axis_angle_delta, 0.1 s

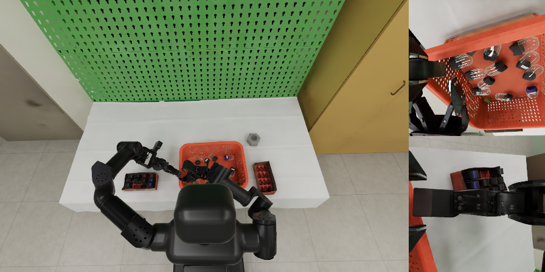R 391 158 171, 19 77 -61, 97 -23 1, 53. L 403 215 194, -17 -73 -67, -15 -65 75, 22. Camera -89 -21 1403, 53 3 -85, 1 -100 -2

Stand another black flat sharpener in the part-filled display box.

right position: -0.4 -1.6 1.0; rotation: -0.55 0.60 -0.58 1.1; gripper: 5.3
left position: 0.0 1.9 1.2; rotation: 0.41 -0.36 -0.84 2.6; gripper: 0.0
